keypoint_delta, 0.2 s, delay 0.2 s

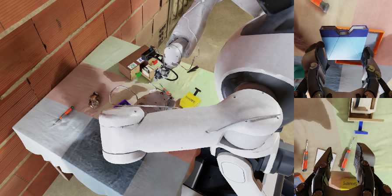R 58 880 790, -31 93 22, 65 4 76, 45. L 51 915 517, 3 98 21, 93 5 -35, 68. Camera 969, 0 80 60, 100 0 0

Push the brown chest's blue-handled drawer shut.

R503550497494498517507495517 L514505488453501460533510439
